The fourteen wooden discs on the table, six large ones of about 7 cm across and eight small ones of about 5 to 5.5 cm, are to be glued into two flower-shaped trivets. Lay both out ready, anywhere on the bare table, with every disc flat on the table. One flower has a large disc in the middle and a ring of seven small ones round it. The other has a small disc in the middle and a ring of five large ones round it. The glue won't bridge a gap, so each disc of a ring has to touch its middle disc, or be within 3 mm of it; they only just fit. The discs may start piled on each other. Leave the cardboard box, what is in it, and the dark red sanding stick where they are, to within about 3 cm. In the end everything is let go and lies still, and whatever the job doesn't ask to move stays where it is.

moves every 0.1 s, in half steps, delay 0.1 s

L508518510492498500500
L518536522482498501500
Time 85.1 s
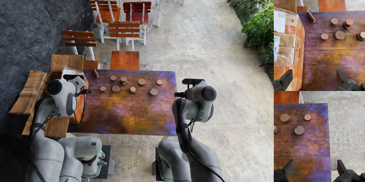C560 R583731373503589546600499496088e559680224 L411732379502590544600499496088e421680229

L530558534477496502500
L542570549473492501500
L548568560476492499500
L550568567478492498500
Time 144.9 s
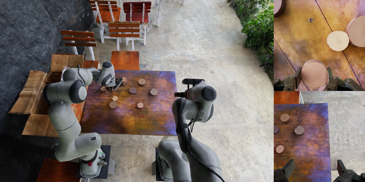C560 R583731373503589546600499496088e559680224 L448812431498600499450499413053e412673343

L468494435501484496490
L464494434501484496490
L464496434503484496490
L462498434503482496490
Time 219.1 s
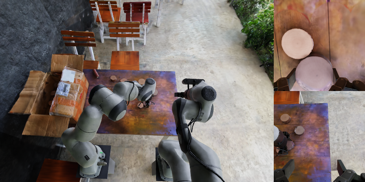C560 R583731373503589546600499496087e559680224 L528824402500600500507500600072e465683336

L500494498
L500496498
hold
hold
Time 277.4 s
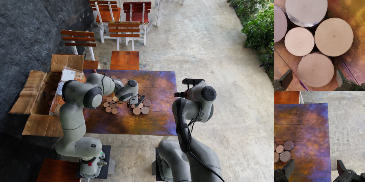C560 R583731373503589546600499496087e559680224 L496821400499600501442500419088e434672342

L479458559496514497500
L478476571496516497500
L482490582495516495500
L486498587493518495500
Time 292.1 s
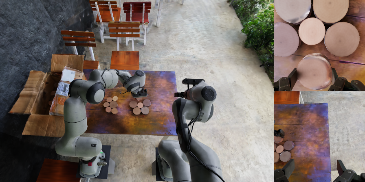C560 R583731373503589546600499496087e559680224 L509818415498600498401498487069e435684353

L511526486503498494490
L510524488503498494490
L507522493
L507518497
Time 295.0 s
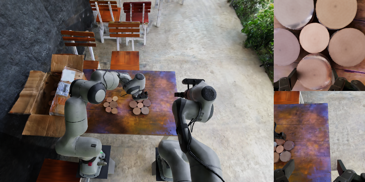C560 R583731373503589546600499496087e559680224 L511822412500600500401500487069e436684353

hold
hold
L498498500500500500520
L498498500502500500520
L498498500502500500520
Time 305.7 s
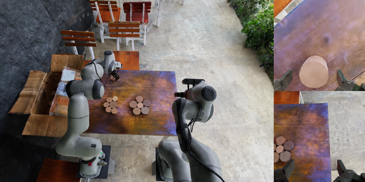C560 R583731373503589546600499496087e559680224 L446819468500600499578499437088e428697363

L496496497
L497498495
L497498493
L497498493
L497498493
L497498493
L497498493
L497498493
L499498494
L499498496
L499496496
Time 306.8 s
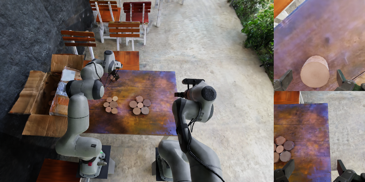C560 R583731373503589546600499496087e559680224 L446819468500600499578500437088e428697363

L500496498
L500496498
hold
hold
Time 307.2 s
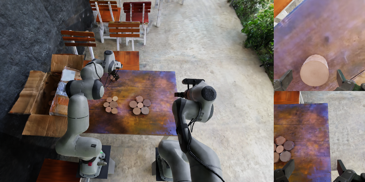C560 R583731373503589546600499496087e559680224 L446818468499600499578500437088e428696362

hold
L500502502502500498460
L500502502502500498460
L501500504502500498460
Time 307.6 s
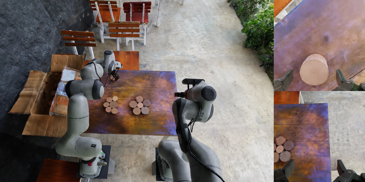C560 R583731373503589546600499496087e559680224 L446818468499600499578500437078e428696362

L499500504502500498460
L499500504500500498460
L500500502500500500460
L500500502500500500460
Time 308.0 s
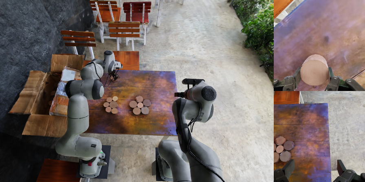C560 R583731373503589546600499496087e559680224 L446818468500600499578500437056e428696362

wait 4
L502488500
L502474500
L504460491500488500490
L508452479500476500490
L512460458498462500490
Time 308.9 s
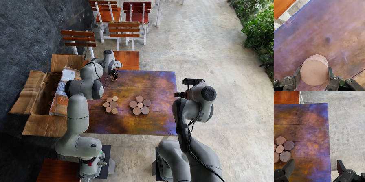C560 R583731373503589546600499496087e559680224 L446815469500600501579501439056e428694361

L520472439496454499490
L524484425496448499490
L527494420498446498490
L527498420498444498490
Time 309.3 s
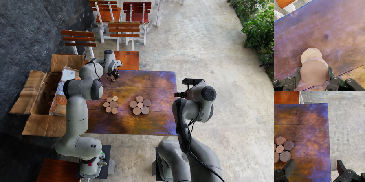C560 R583731373503589546600499496087e559680224 L448811461499600500592501461056e429688357

L525498419498444498490
L523498421500444498490
L522496425500444498490
L522494425500444498490
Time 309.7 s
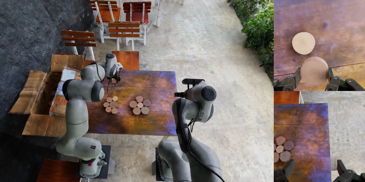C560 R583731373503589546600499496087e559680224 L451812452499600500599501485056e431682352

L523494423500444498490
L524492425500444498490
L524492425500442498490
L524492425500442498490
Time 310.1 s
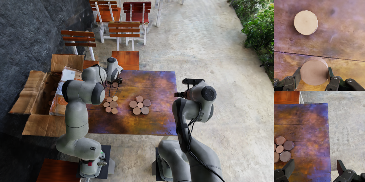C560 R583731373503589546600499496087e559680224 L454813442499600499599501513056e434677347

L524494427500444498490
L524494427500444498490
L526492430503444496490
L526492430503444496490
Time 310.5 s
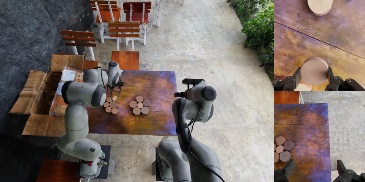C560 R583731373503589546600499496087e559680224 L457813431499600499591501540056e436673342

L526492430503444496490
L524490427500442498490
L524490429500442498490
L525490431500442498490
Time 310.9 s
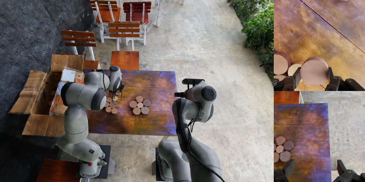C560 R583731373503589546600499496087e559680224 L461814421499600499576501564056e438669337

L527490432503444496490
L527490432503444496490
L525490431503444496490
L525490431500444498490
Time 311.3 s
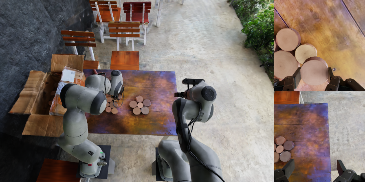C560 R583731373503589546600499496087e559680224 L464814411499600500555501583056e440666332

L525488431501444496490
L525488433501442496490
L527488434503442496490
L524492437503442496490
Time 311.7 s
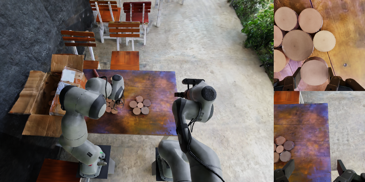C560 R583731373503589546600499496087e559680224 L467815401499600499530501595056e440664327

L524494439503444496490
L520508451501452496490
L515518464501462496490
L510520478501472496490
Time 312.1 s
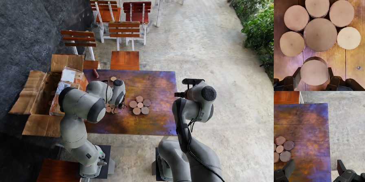C560 R583731373503589546600499496087e559680224 L470816391499600499502501600056e441662323

L501522492502482498490
L498522500502488498490
L497522506500492498490
L496524509
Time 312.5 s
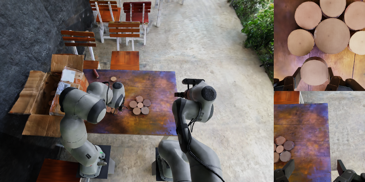C560 R583731373503589546600499496087e559680224 L470818388500600500495500600056e442662323

L498522512
L495522513
L491520515
L489520514
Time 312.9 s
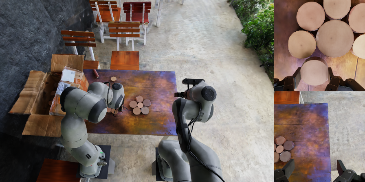C560 R583731373503589546600499496087e559680224 L468820388500600500493500600056e442663324

L493516513
L497514514
L502510513
L504510513
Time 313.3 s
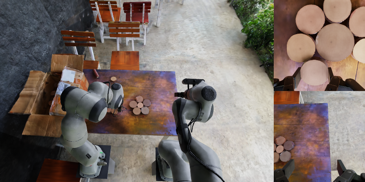C560 R583731373503589546600499496087e559680224 L467821388500600500492500600056e442663324

L504510513
L504510513
L504510511
L504508511
L504504511
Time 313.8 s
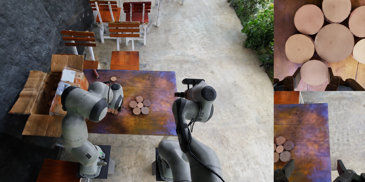C560 R583731373503589546600499496087e559680224 L467822388500600500493500600056e443664325

L506502509
L505500507
hold
hold
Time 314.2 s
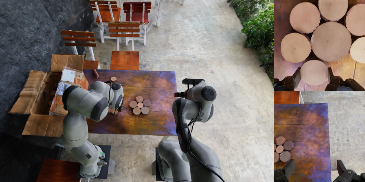C560 R583731373503589546600499496087e559680224 L467823390500600500493500600056e444664326

L501498496
L499498496
L499498496
L499498496
L499498496
L499498496
L499498496
L499498496
L499498496
L500496498
L500496498
L496496497
L494496497
L494496497
L494496497
L497496495
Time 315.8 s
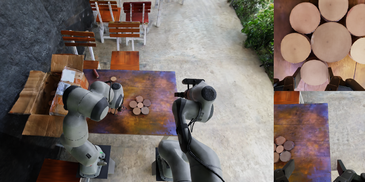C560 R583731373503589546600499496087e559680224 L467823390500600500493500600056e444665326

L497496495
L497496495
L497496495
L497496495
L498496498
L498496498
L500496500
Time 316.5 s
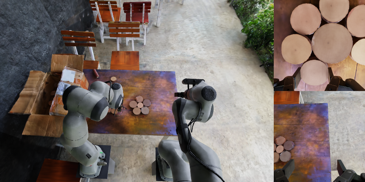C560 R583731373503589546600499496087e559680224 L467823389500600499493501600056e443664326

hold
hold
hold
hold
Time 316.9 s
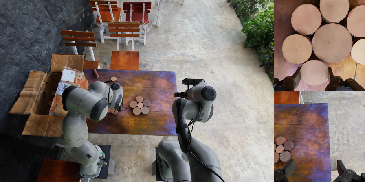C560 R583731373503589546600499496087e559680224 L467822389501600500493500600056e443664326

hold
hold
L500502500502500500533
L500502500502500500533
L500502500502500500533
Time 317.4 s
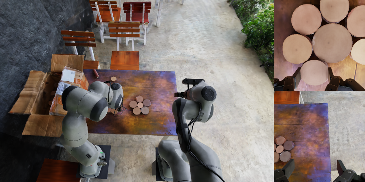C560 R583731373503589546600499496087e559680224 L467822389501600500493500600060e443664325

L500500502502500500524
L502500502502500500512
hold
hold
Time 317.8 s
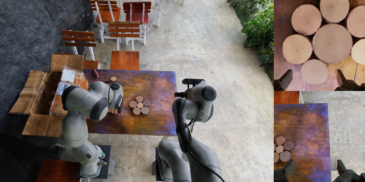C560 R583731373503589546600499496087e559680224 L467822389501600500493500600088e443664325

hold
hold
hold
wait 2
L498488502
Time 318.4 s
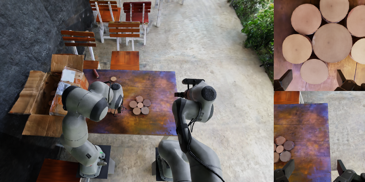C560 R583731373503589546600499496087e559680224 L467822389501600500494500600088e443664325

L498476502
L495456513
L494442521498498502500
L487450544498494502500
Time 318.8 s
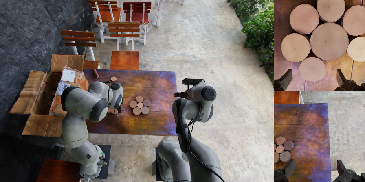C560 R583731373503589546600499496087e559680224 L467820391501600502494499600088e442663324

L485462570496492501500
L483480588495492503500
L483496601495492503500
L481510610495492505500
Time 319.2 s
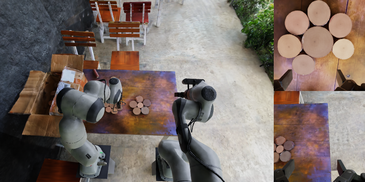C560 R583731373503589546600499496087e559680224 L466813398502600502491498600088e440662323

L478522616495494505500
L482530594495496505500
L484532597493496505500
L483532599493496503500
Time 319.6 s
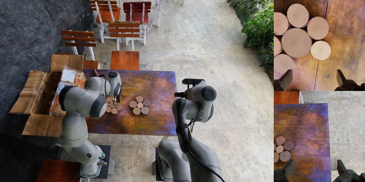C560 R583731373503589546600499496087e559680224 L463811411501600503486497599088e441665328

L484528607493496503500
L487526591494498501500
L488528593494496501500
L488530595494496501500
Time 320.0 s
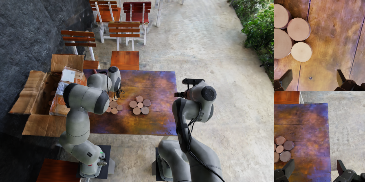C560 R583731373503589546600499496087e559680224 L461812423500600503484497599088e442669334

L488530606494494501500
L489530590492496500500
L488530593492496500500
L488532597492496500500
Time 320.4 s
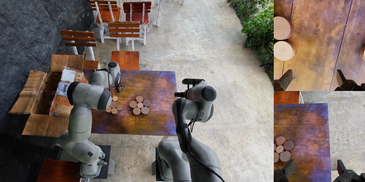C560 R583731373503589546600499496087e559680224 L459812435500600503481497598088e444674341

L486532607494496499500
L489532590494496499500
L486534593494496499500
L489536592494496499500
